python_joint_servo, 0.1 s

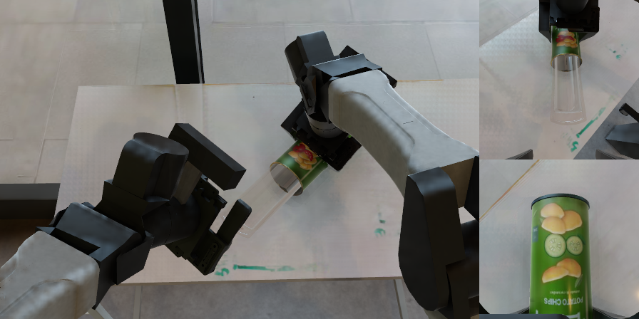R joints 17 134 112 -50 19 59, 488 -122 57, 36 -23 -90, -69 -72 -10, 65. L joints -28 85 55 -17 11 11, 317 53 134, 50 -49 -72, -69 -72 1, 74. Camera 42 8 763, 52 -1 -85, -1 -100 0
right.servo_j([0.296, 2.342, 1.948, -0.876, 0.330, 1.026])
right.gripper.move(0.065)
left.servo_j([-0.489, 1.479, 0.962, -0.302, 0.196, 0.196])
left.gripper.move(0.074)

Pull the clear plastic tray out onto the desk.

right.servo_j([0.291, 2.330, 1.962, -0.883, 0.332, 1.030])
right.gripper.move(0.054)
left.servo_j([-0.490, 1.480, 0.958, -0.303, 0.191, 0.197])
